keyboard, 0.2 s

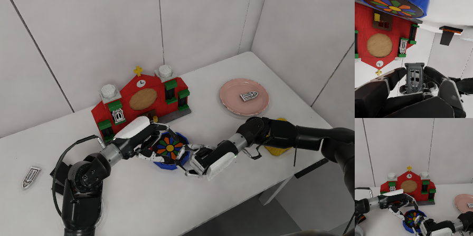R 7 653 355, -90 9 42, -40 19 -90, 31, tips -8 125 177, -7 177 178, -9 118 108, -35 125 113, -59 129 105. L -21 605 348, 78 62 -14, 40 -31 86, 46, tips 9 115 182, 9 184 180, 12 122 112, 39 125 116, 64 129 106. Camera 789, 0 80 60, 100 0 0

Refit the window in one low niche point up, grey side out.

R> x16 L> a4 r3 w1 z7
